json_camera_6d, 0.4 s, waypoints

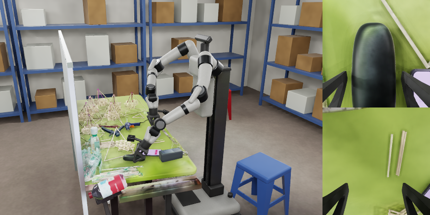R -50 126 1854, 1 94 34, 26 33 -91, 72. L -147 289 1635, -56 77 31, 6 -34 94, 72. Camera 849, 0 -94 -34
{"right": {"position": [-0.050, 0.126, 1.854], "rotation": [0.967, -0.094, 0.238, 0.256, 0.328, -0.909], "gripper": 0.072}, "left": {"position": [-0.147, 0.289, 1.635], "rotation": [-0.828, -0.542, -0.140, 0.063, -0.339, 0.939], "gripper": 0.072}}

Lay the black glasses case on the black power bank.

{"right": {"position": [-0.050, 0.126, 1.854], "rotation": [0.967, -0.093, 0.238, 0.256, 0.328, -0.909], "gripper": 0.073}, "left": {"position": [-0.147, 0.292, 1.636], "rotation": [-0.830, -0.539, -0.143, 0.060, -0.341, 0.938], "gripper": 0.073}}
